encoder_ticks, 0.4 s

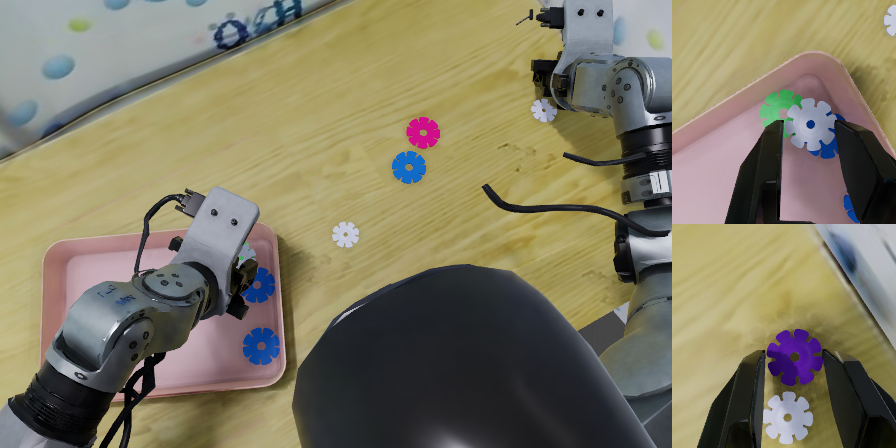R joints -42 -40 -15 27 48 66 -18, 337 -348 29, 50 -25 -83, -46 -89 0, 30. L joints -56 62 -42 -22 -84 68 14, 263 87 63, 32 -38 -87, -76 -64 0, 30. Camera 87 48 713, 25 -11 -96, -39 -92 0
1569,1591,1875,2360,2598,2795,1840,30,1407,2751,1571,1793,1097,2818,2208,30

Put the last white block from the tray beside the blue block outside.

1569,1592,1878,2363,2595,2790,1843,27,1375,2664,1555,1811,1005,2850,2346,27
